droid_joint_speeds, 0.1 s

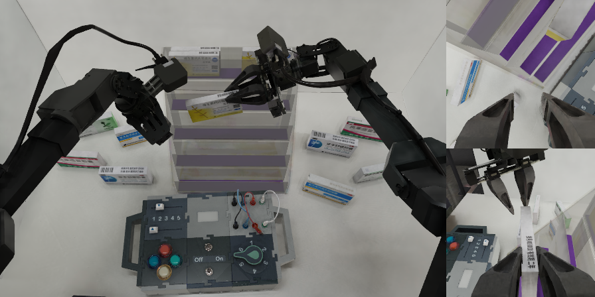R joints 12 28 -15 68 81 -100, 443 6 330, -15 91 -37, 99 16 -1, 12. L joints -16 0 12 -10 59 42, 402 157 275, 27 -21 -94, -79 -60 -9, 26. Camera 14 7 862, 49 2 -87, 3 -100 0

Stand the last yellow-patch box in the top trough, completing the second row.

[-0.17, 0.24, -0.56, 0.05, 0.30, 0.16, 0.90, -0.12, -0.06, 0.20, 0.30, -0.47, -0.90, 0.59]
